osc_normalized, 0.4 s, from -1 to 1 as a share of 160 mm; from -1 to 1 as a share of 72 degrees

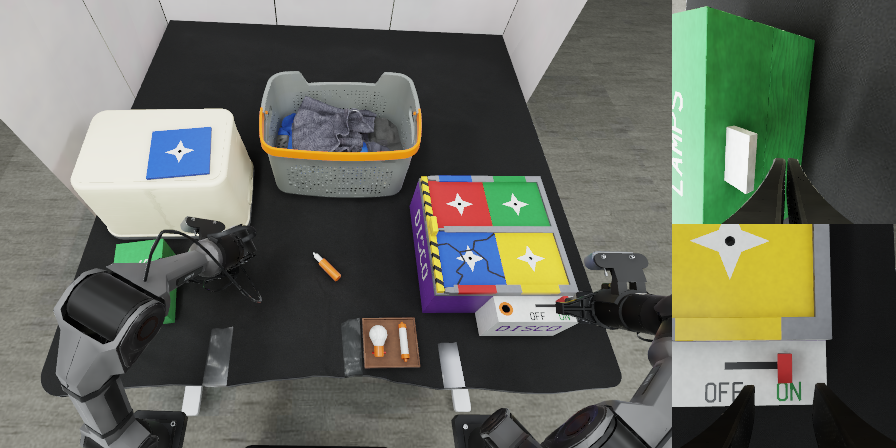R 226 -465 179, 41 0 -91, 1 -100 0, 31. L 311 299 78, 6 66 -74, 19 -74 -65, 0. Camera -4 -7 857, 50 -2 -87, 1 -100 2

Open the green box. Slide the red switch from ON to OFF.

[0.029, 0.006, -0.063, 0.004, 0.005, 0.004, 0.40, 0.004, 0.049, -0.049, 0.000, 0.000, 0.000, 1.00]
